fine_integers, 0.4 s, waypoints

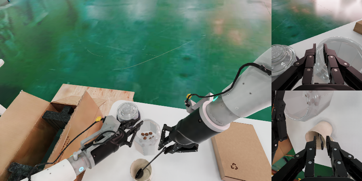R 429 53 175, -7 45 -89, -20 -88 -43, 19. L 531 164 136, 80 -49 -34, -52 -85 0, 15. Camera 222 36 729, 60 23 -76, 23 -97 -11
42898,5264,17483,-26651,2470,1582,1937,53078,16420,13580,22571,-6319,15875,1518

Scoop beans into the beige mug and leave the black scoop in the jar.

42742,4977,18214,-26650,2635,1666,0,53223,15917,13962,22316,-7129,15672,0
